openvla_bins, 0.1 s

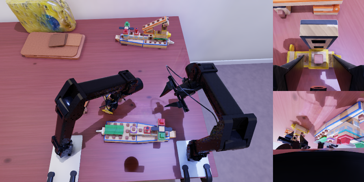R 125 45 752, -72 46 52, 37 89 -28, 49. L -133 42 878, -48 26 84, 32 -84 45, 49. Camera 851, 0 -47 -88

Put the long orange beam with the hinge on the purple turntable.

128 128 128 128 128 128 145 132 125 120 128 128 128 145
